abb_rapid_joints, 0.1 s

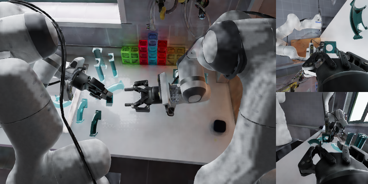R joints 2 36 12 -134 92 98 3, 369 138 309, -13 99 -1, 99 13 11, 67. L joints 27 31 -1 -123 -41 87 72, 365 209 308, -35 -89 -28, 11 26 -96, 48. Camera -106 -12 1117, 53 11 -84, 10 -99 -6
T_ROB_R: MoveAbsJ [1.8,35.9,12.4,-134.3,91.9,98.3,2.6], vmax, fine, tool0;
T_ROB_R: g_MoveTo 67.3;
T_ROB_L: MoveAbsJ [27.3,31.4,-0.9,-123.3,-41.0,86.5,72.1], vmax, fine, tool0;
T_ROB_L: g_MoveTo 47.9;

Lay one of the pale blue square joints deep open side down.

T_ROB_R: g_MoveTo 67.0;
T_ROB_L: MoveAbsJ [27.0,30.9,-1.0,-123.2,-40.9,86.2,69.6], vmax, fine, tool0;
T_ROB_L: g_MoveTo 8.6;
